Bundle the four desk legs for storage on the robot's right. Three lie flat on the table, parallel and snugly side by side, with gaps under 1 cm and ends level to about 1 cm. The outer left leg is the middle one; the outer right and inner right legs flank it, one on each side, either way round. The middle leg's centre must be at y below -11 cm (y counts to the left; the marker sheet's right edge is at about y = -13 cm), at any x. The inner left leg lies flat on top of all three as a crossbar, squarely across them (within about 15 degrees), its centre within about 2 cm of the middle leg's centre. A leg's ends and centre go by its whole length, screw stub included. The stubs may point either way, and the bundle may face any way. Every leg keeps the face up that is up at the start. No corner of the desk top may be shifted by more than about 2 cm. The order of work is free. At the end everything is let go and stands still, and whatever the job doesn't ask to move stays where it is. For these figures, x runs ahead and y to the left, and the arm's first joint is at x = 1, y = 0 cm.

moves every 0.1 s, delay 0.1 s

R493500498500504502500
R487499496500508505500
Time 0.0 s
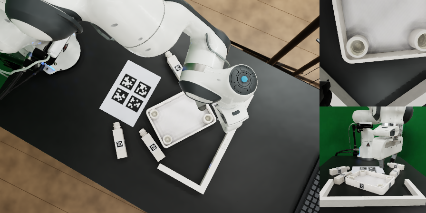C580 R544736293494600500462497592080e458613324

R468499492503518508495
R453497488505527510495
R438494486506536511492
R428490484506541511492
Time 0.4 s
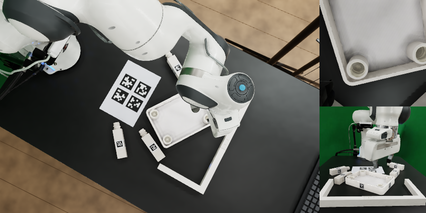C580 R537738290486599504479493597074e457612323

R423487485506544510492
R421485486506545510492
R421485488505545509492
R422486489505546509492
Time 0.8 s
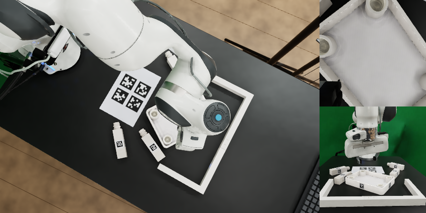C580 R516737282480596517523488597063e451609322

R429487492504543508492
R436488494503540508492
R450492496501536507492
R461495498500534507492
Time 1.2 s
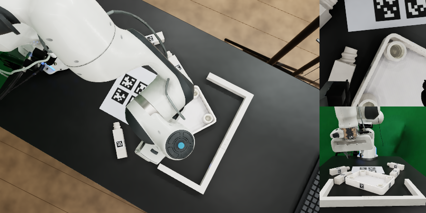C580 R496736276480594528561490578051e443605321

R473505498499524506492
R481515496499514506493
R490517496498507505500
R497519495497504506500
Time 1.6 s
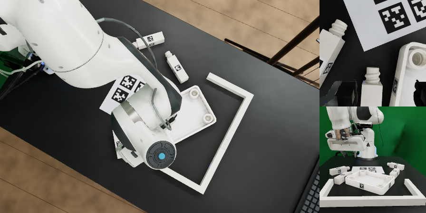C580 R487738274481593532578495563041e441604320

R499515496498503505500
R501509497498501504500
R502503497498501503500
R503500497
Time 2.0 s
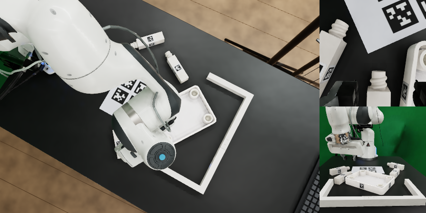C580 R486742273479592532579498561040e443606318

R502498497
R502499498
R501499498
R501499498
R501499498
R501499498
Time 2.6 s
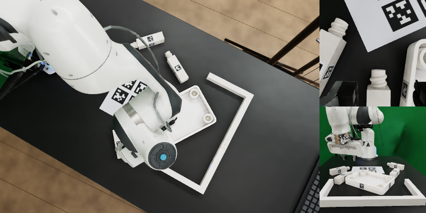C580 R487742273478593531580498560040e444606318

hold
hold
hold
hold
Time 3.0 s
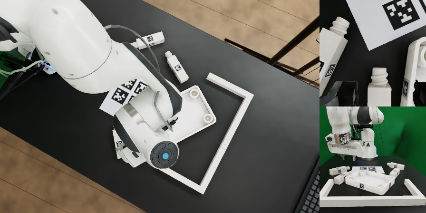C580 R487742273477593530580500560040e444606318

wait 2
R498508501
R496515501
R495527501
R494537501
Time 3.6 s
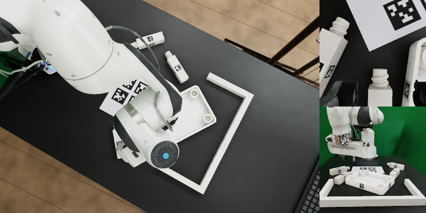C580 R487743273477593530580501560040e445607317

R495544502
R497547502
R499541502
R502533502502500497500
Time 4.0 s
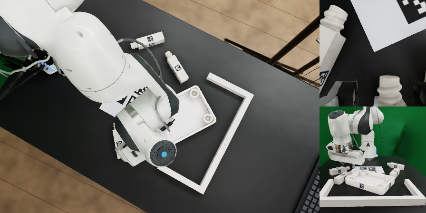C580 R484755273475592528580503560040e451612313

R504522501502500496500
R505513500502500496500
R504507500502500496500
R504503500502500495500
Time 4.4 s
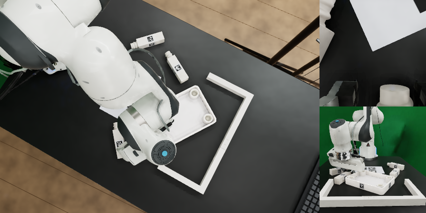C580 R484763273474592528579504561040e456617310

R503502501502500495500
R502501501502500495500
R502501501502500496500
R501501501502501496500
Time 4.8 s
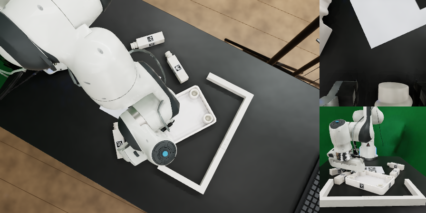C580 R485763273474592528579504561040e456617310

R501501501502501496500
R501501501502501496500
R501501501502501496500
R501501501502501496500
R501501501502500497500
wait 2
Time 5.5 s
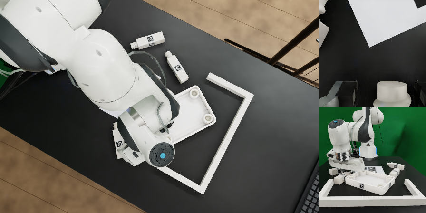C580 R485763273477593530580501560040e455617309

hold
R501500502
hold
hold
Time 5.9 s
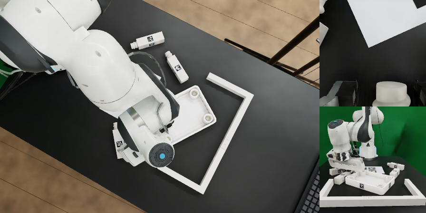C580 R485763273477593530580500561040e455617309

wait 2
R495500497500497500500
R492500494500494500500
R488500490500491500500
R484500487499489500500
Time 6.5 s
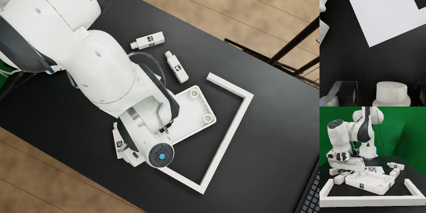C580 R485763273477593530578499563040e455617309

R483500486499489501500
R482500486498489502500
R486499490498492502500
R490499494498495502500
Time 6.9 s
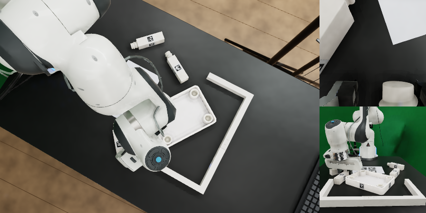C580 R482763269476593528572498570040e454617308

R494496498499496502500
R496492500499497502500
R494485502499497502500
R492478504498498502500
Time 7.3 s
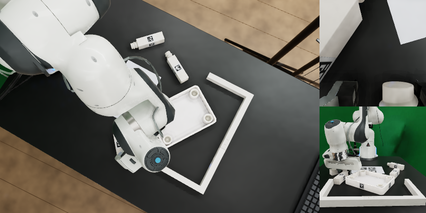C580 R481763269475593528570497571040e454617308

R493457504499498502500
R494437504499498502500
R499423499499496503512
R504417495498495502512
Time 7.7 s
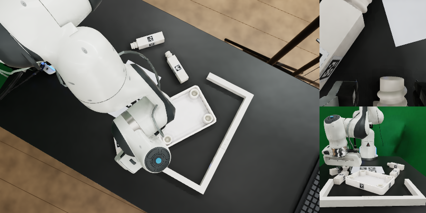C580 R482756268475593528569497572043e450613311

R510433492497491502506
R514452489497488503500
R516484486498489504500
R516509484499491504500
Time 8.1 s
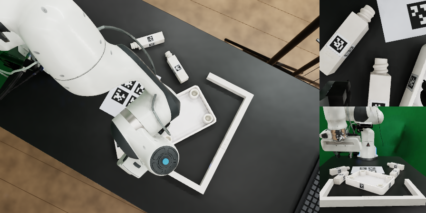C580 R486737266475593525563497577051e442606318

R511521485499494504500
R508524486499496505500
R505518488499497504500
R504509491499498503500
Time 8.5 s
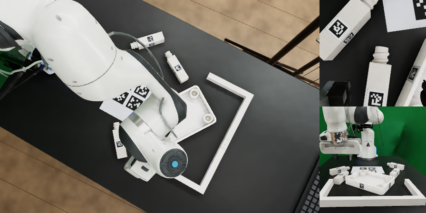C580 R489741263472593524560497580051e446608316

R503502493498498503500
R502497495498498502500
R501496496498498502500
R501496497498499502500
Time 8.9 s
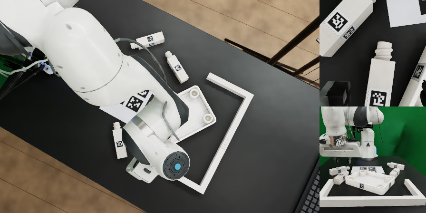C580 R490743262472593524559497580051e448610314

R500496497498499502500
R500496497498499502500
R500496497498499502500
R500496497498499502500
R500497497498499502500
R500497497498499502500
R500497498
R500498499
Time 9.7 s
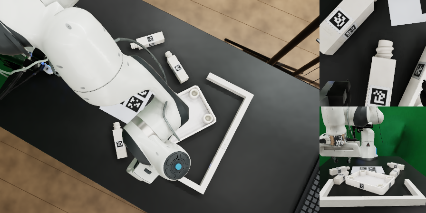C580 R490743262471593523559498581051e448610314

R499498499
R499498499
R499498499
R499498499
R499498499
R499498500
R499498500
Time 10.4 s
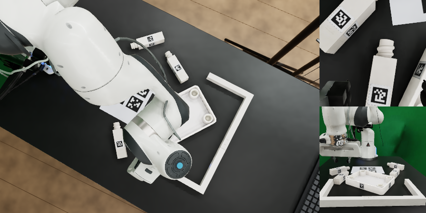C580 R490743262471593522558499581051e449610314

R499499500
R499499500
R498499500
R497506502501504501500
R497513503501508501500
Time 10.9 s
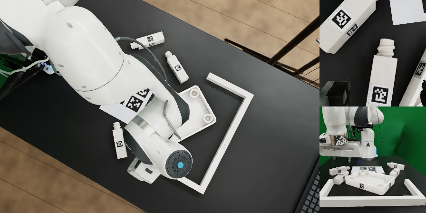C580 R490743261470593522559500581051e449611314

R496525504501512501500
R496535506501514500500
R498544504501512499500
R499549503501508499500
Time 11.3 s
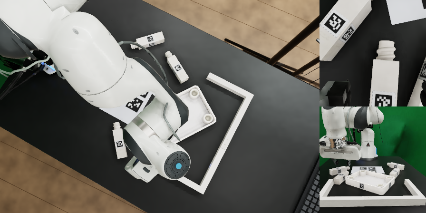C580 R489747262470593524565502576051e451613312

R499544502501505499500
R501537501502504498500
R503526500502503498500
R505518499502503497500
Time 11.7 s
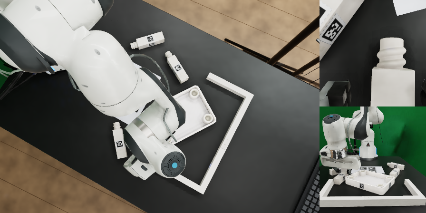C580 R488759263470592524568503573051e456618309

R505511499501502497500
R505508500501502497500
R504506501502502497495
R504505502502502497495
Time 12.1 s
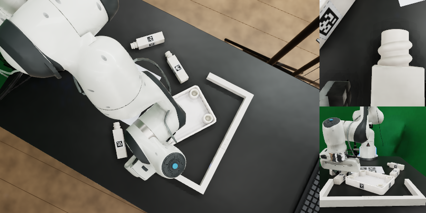C580 R488762262470592524568503573050e458620307

R503505502502502497492
R503505502502502497492
R503505502502502497492
R503505502502502497492
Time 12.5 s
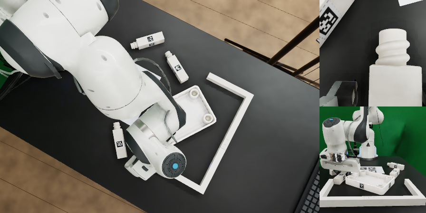C580 R488762262470592524568503573040e458620307

R503505502502502497492
R502505501502502497492
R501504500501501498492
R500504499501500499492
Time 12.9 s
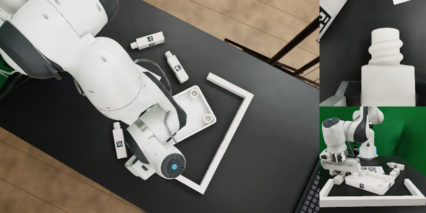C580 R489762263472592526570501572031e458620307

R500504500500499499495
R500504500500499499506
R498496502
R496488504
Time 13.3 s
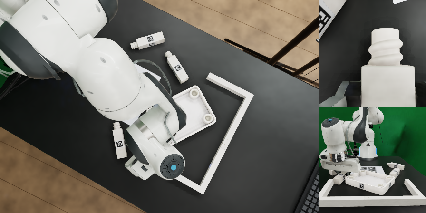C580 R489762263472592526570501571031e457620307

R494466504
R493443504
R479426505501502500500
R465416505500505500500
R439427508499516500500
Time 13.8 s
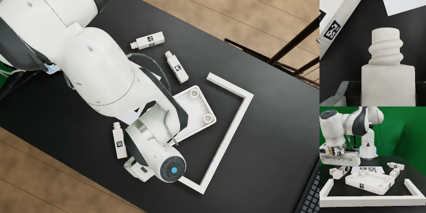C580 R489751262474592528571499570031e452615310

R418442513499525500500
R404460518499531501500
R399472522500532501500
R411480523500531501500
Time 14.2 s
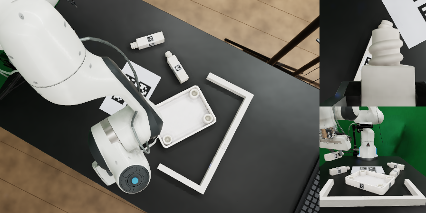C580 R468736261481593533586499552031e436604318

R425484521499531500500
R447498514498521500500
R463510507498512500500
R481516503498505501500
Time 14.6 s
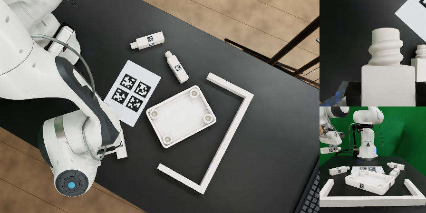C580 R445733263491592537597499526031e423599322

R493519501
R498514500
R500510501
R501505501
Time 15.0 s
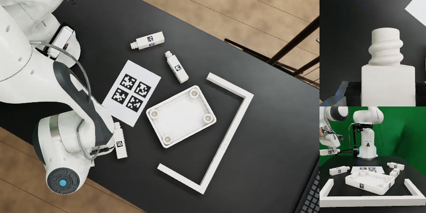C580 R442737263491593536597500522031e424600321

R503501501
R503500501
R503499501
R503500501
R503500501
R503500501
R503500501
R503500501
R503500501
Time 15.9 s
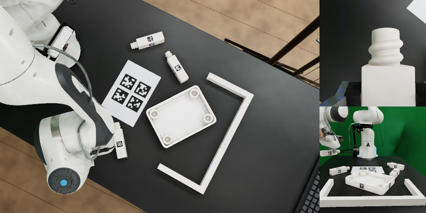C580 R441738263491593536598501522031e425600320

R502500501
hold
hold
hold
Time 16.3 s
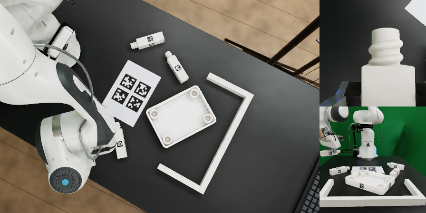C580 R442738263491593536597500523031e425600320

hold
R495508500
R491517501
R487531502
R485542504501499501500
R487545504
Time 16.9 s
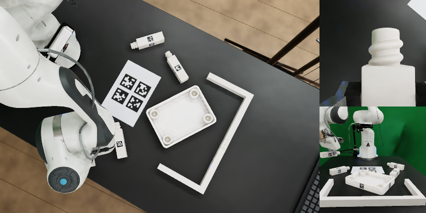C580 R441742263492593536597499523031e427602317

R490544503
R494539501
R498534500
R500528498
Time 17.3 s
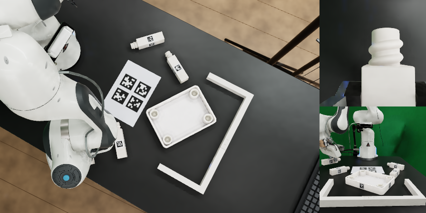C580 R438754265491593536597500524031e435607309

R500523497
R500517497
R500513498
R500509498
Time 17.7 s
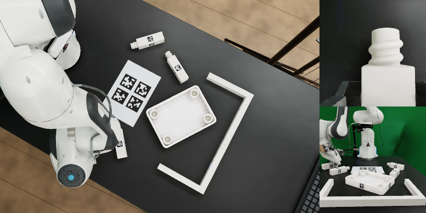C580 R438761264490593536597501524031e439611304

R500506499
R501503499501500499514
R501503499501500499508
R500503500
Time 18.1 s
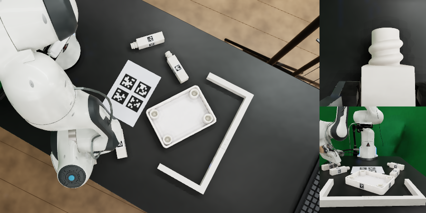C580 R438762264490593536597501524039e440612303

R500503500
R500503500
R500503500
R500502500
R499495503
R499487506
R500465507
R501444507
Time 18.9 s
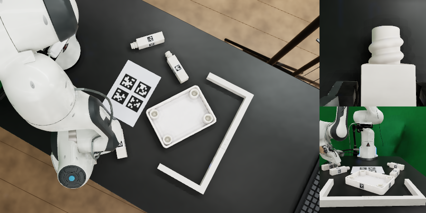C580 R438762264490593536597501525040e439612304

R511428512
R522422519
R537434533499488499518
R547450543499474499518
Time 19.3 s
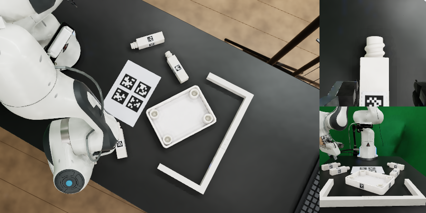C580 R442746263490592537597500526044e432604313

R558469554499465501510
R566482560499462502500
R566490565499460503500
R563492567499459503500
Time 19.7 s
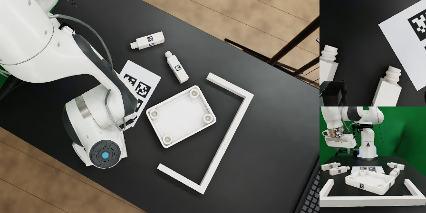C580 R461737278481593532582497557057e427599326

R554492571498457503500
R547491573498456502500
R537490578498456501500
R529489581498457501500
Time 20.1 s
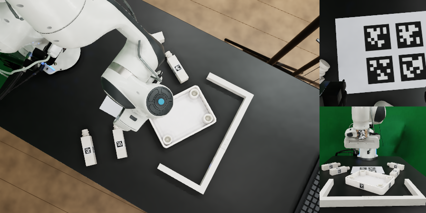C580 R481737300469593521550498586057e431598332

R517489584498459501500
R509489586498459501500
R498489584497461500500
R492490581497462500500
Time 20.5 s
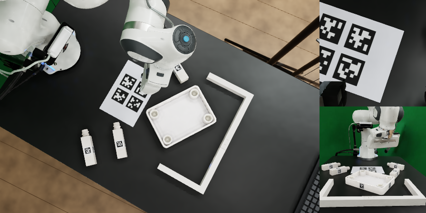C580 R489736328463593507511497599057e432598340

R488493567497465500500
R488495555497466499500
R494507538497477499500
R500517526497486499500
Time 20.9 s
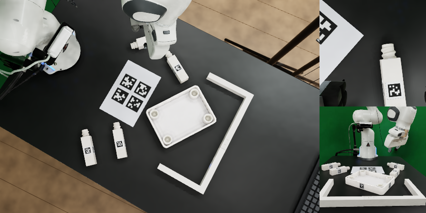C580 R487735352463593494476497597057e430597346

R503521512497493499500
R505524503497498500500
R504518499497500501500
R504511498497500501500
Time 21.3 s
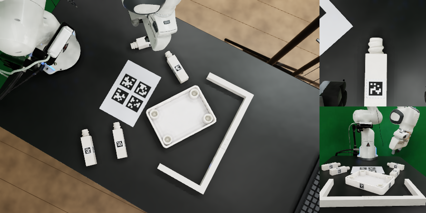C580 R487740358465593491468497595057e433598347

R504505497497500500500
R504501496497500499500
R503500495496501499500
R502500495496501499500
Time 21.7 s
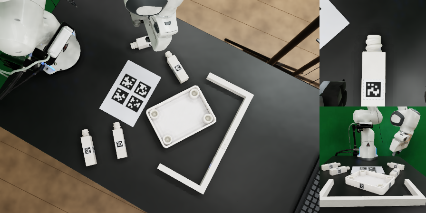C580 R488742358464593491467496594057e437599347

R502500495496500499500
R502500495496500499500
R502500495497500499500
R502500495497501499500
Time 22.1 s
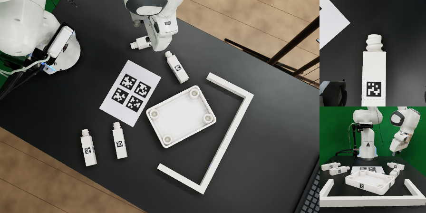C580 R488742358464593491467497594057e437599347

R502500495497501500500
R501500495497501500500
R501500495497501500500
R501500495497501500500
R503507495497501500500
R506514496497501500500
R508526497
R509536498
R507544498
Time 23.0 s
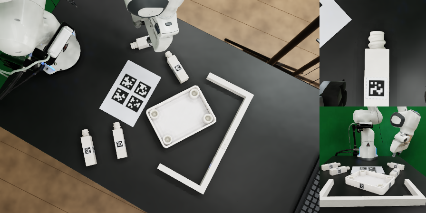C580 R489745358465593489467499595057e441600346

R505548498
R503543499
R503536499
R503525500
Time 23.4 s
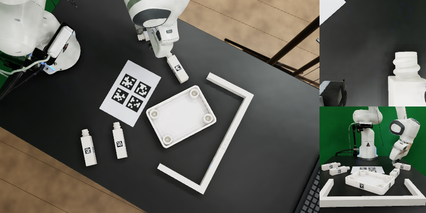C580 R490757357464593490468498595058e453606345

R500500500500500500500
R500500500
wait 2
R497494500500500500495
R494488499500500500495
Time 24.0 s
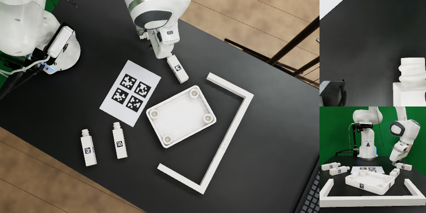C580 R490757357464593490468498595057e454607344

R494469500500500500492
R494451500499500500492
R499436506499499500506
R503429512498498499510
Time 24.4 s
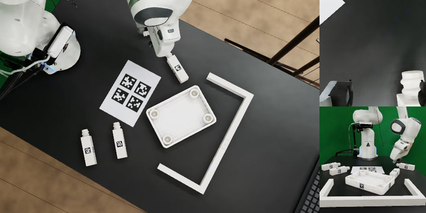C580 R491752358463592491469497595049e450605345

R507443518498496498506
R509460524498495498500
R512488523499496499500
R514510521
